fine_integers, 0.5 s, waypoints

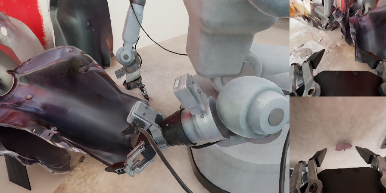R 203 -375 23, -36 -9 -93, 27 -96 -1, 91. L 304 331 376, 79 -22 -57, -26 -97 1, 101. Camera 246 652 750, -3 -82 -58, -100 4 0
20256,-37496,2315,30184,4165,-5901,9131,30429,33107,37580,26554,-3474,13822,10140

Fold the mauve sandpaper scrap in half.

20713,-38259,2367,29602,4245,-7038,9182,30429,33107,37580,26554,-3474,13822,10140
